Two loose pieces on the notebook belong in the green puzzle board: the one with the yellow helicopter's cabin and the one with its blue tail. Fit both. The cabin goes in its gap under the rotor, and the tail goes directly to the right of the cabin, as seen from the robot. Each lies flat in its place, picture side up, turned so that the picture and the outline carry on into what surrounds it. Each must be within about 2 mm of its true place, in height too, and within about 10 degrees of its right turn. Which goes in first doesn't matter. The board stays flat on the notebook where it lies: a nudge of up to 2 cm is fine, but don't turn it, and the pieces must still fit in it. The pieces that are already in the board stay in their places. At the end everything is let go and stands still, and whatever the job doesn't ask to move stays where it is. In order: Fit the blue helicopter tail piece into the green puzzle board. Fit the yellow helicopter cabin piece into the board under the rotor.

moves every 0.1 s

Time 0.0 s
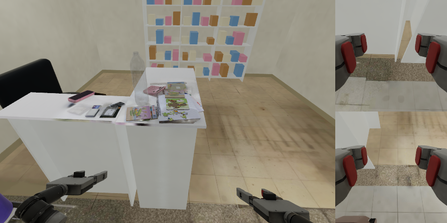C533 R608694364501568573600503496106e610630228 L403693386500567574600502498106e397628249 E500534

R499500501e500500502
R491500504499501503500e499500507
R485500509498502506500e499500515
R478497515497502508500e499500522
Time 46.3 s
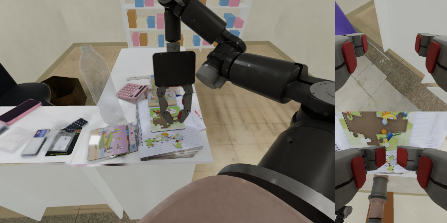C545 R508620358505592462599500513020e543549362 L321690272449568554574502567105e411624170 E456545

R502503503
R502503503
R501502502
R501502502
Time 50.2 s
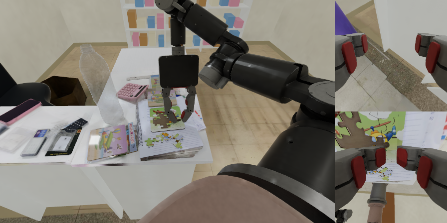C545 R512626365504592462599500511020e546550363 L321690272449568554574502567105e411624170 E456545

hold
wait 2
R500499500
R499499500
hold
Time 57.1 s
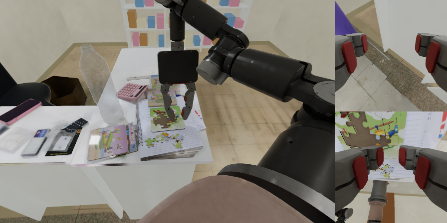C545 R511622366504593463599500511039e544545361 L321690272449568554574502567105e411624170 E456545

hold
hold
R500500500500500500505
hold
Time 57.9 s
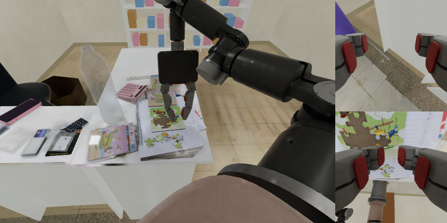C545 R511622365504593463599500511034e544545361 L321690272449568554574502567105e411624170 E456545

R500500500500500500506
hold
R498496496503493501476
R496493491506486501475
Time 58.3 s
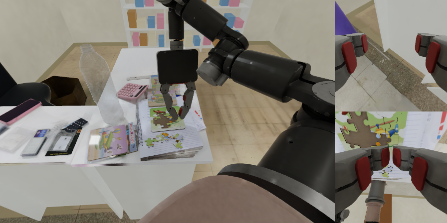C545 R511621365506594466598500517010e544547362 L321690272449568554574502567105e411624170 E456545

R494496489506487501495
R493498488504491502509
R494499488504492502500
R494499487504491501500
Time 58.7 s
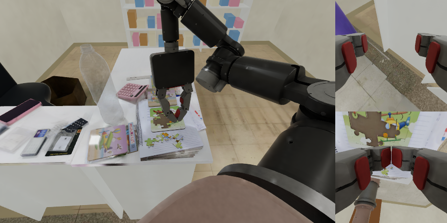C545 R508620360508596473596500530009e543552362 L321690272449568554574502567105e411624170 E456545

R496500493502495501500
R496501493501496501500
R495501489502494501500
R494501487503493501500
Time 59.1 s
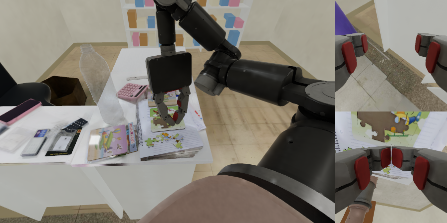C545 R506620356509597477592500539008e541554361 L321690272449568554574502567105e411624170 E456545

R494502488503494502500
R494502489503494502500
R497501494501496501500
R497501494501496501500
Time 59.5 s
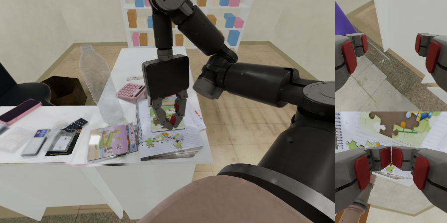C545 R504620352509598481589501546008e540557360 L321690272449568554574502567105e411624170 E456545

R496502493502496501500
R496503493502495501500
R497503493502495501500
R497503493501496501500e501500501
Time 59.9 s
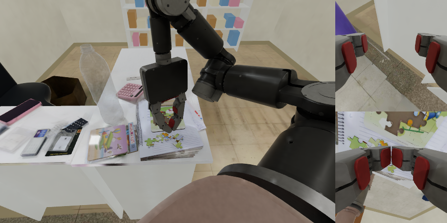C545 R502621349508598484586501551008e539558360 L321690272449568554574502567105e411624170 E456545

R497502494501497501500e501499501
R499502496502497501500
R498502496501497501500
R498501497
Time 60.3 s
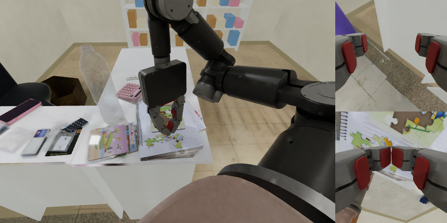C545 R501622347508599486584501555008e538559360 L321690272449568554574502567105e411624170 E456545

R499502498501498500500
R499503498502497501500
R499503498501497501500
R499502498501497501500
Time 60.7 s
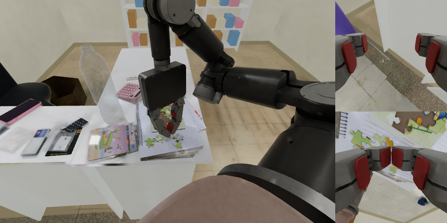C545 R501623346507599488582501558008e538560360 L321690272449568554574502567105e411624170 E456545

R499502498
R499502499501498500500
R500502499501498500500
R500502499500498501500
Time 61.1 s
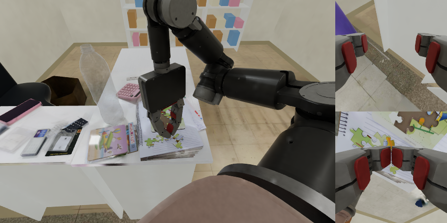C545 R501624346507599490580500560008e538561360 L321690272449568554574502567105e411624170 E456545

R499502499500498501500
R499502499501498501500
R499502498
R499502498501498500500
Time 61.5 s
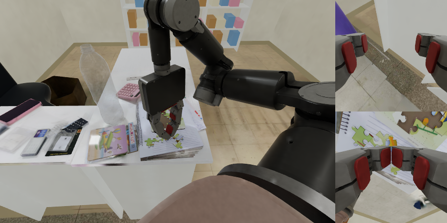C545 R501625345507599490578501563008e538562360 L321690272449568554574502567105e411624170 E456545

R500502499501498500500
R500502499500498501500
R499502499500498501500
hold
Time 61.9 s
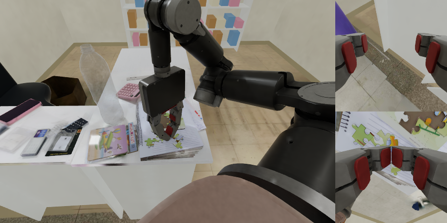C545 R500626344506599491576501565008e538563360 L321690272449568554574502567105e411624170 E456545

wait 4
R500501500
R501502501
R501502501
R501502502
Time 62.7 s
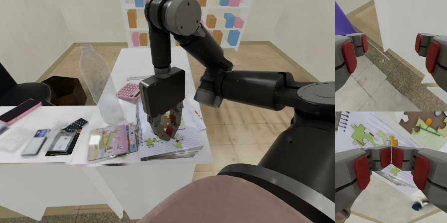C545 R500626344506599491576501565008e538563360 L321690272449568554574502567105e411624170 E456545

R500502502
R500502502
hold
R500501500
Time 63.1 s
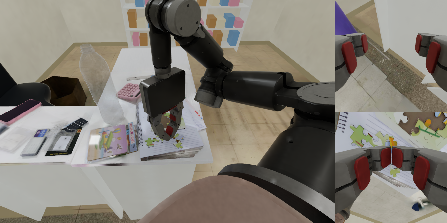C545 R500627345506599491576501565008e539564360 L321690272449568554574502567105e411624170 E456545

R500502500
R500502500
R500502500
R500502500
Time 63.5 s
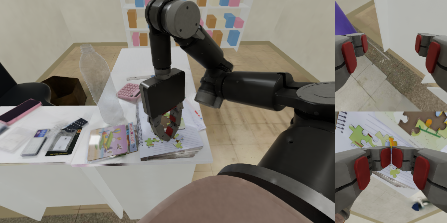C545 R500628345506599491576501565008e539564360 L321690272449568554574502567105e411624170 E456545

R500502500
R500503500
R500503500
R500500500
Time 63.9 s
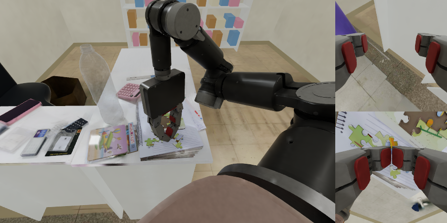C545 R500629345506599491576502565008e539565360 L321690272449568554574502567105e411624170 E456545

hold
R500499500
R500498500
hold
R499500499500508500500
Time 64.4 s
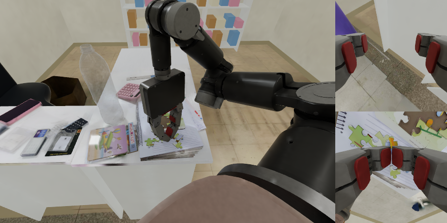C545 R500628345506599491578501563008e539565360 L321690272449568554574502567105e411624170 E456545

R498501498500516500500
R498501498500518500500
R498501498500518500500
R498501498500518500500
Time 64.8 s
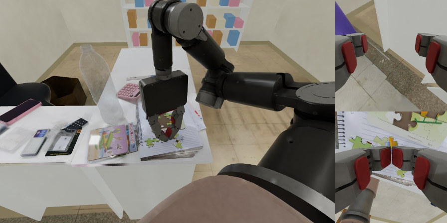C545 R499628344503599491590501543008e540565360 L321690272449568554574502567105e411624170 E456545

R498501498500519500500
R499501498500519500500
R499500498500518500500
R499499499500518500500
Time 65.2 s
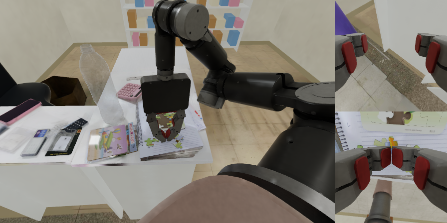C545 R498628343500599490599502513008e542566361 L321690272449568554574502567105e411624170 E456545

R500499499500518500500
R500500498500518500500
R500500497500518500500
R500500497500517500500
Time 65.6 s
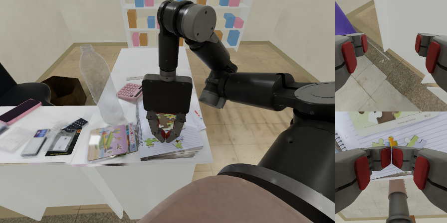C545 R498628342497599490599502485008e543566362 L321690272449568554574502567105e411624170 E456545

R501500496500516500500
R501501496500513500500
R501501496500509500500
R501501495500506500500
